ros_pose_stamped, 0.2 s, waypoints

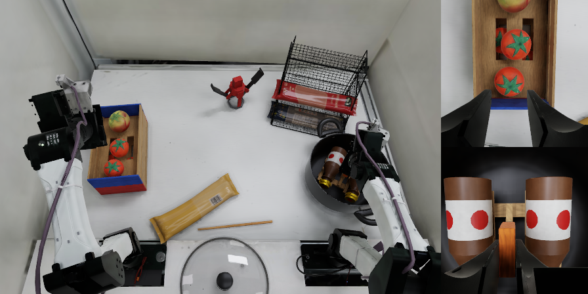R 252 -368 102, 57 -34 -75, -51 -86 0, 14. L 260 371 274, 70 8 -71, 11 -99 0, 36. Camera -155 46 951, 49 -1 -87, 0 -100 1
right_pose: {position: {x: 0.2517, y: -0.3679, z: 0.1021}, orientation: {x: 0.902, y: -0.246, z: 0.342, w: 0.093}}
right_gripper: {position: 0.0140}
left_pose: {position: {x: 0.2598, y: 0.3711, z: 0.2739}, orientation: {x: -0.923, y: -0.050, z: -0.381, w: 0.021}}
left_gripper: {position: 0.0362}

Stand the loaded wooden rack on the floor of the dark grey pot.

right_pose: {position: {x: 0.2523, y: -0.3690, z: 0.1009}, orientation: {x: 0.901, y: -0.249, z: 0.343, w: 0.093}}
right_gripper: {position: 0.0000}
left_pose: {position: {x: 0.2599, y: 0.3711, z: 0.2742}, orientation: {x: -0.923, y: -0.050, z: -0.381, w: 0.021}}
left_gripper: {position: 0.0356}
